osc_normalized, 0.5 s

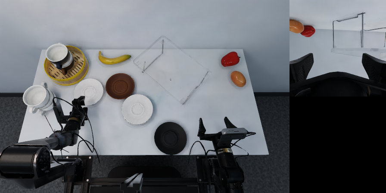R 180 -292 144, 95 2 -31, -4 100 -4, 100. L 283 296 71, 83 1 -56, -56 0 -83, 61. Camera -6 -1 881, 37 0 -93, 0 -100 0

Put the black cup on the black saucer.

[0.000, 0.000, 0.000, 0.000, 0.000, 0.000, -1.00, 0.263, 0.132, 0.322, 0.370, 0.235, -0.190, -0.24]
